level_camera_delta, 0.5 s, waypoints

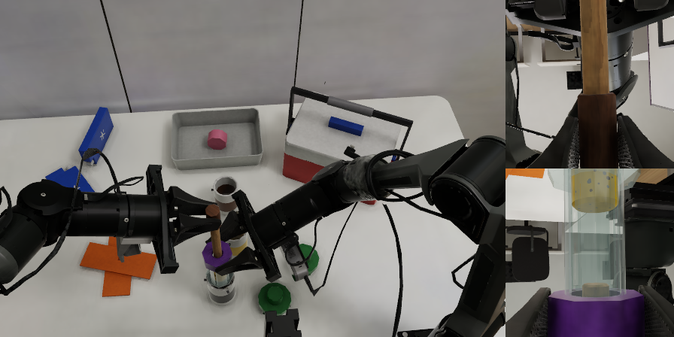R -54 758 374, -84 44 -32, 35 0 -94, 46. L -63 628 370, 89 40 22, -24 -1 97, 20. Camera 919, 0 81 59, 100 0 0

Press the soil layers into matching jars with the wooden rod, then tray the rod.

R501499501500501501454 L500538500500500500480
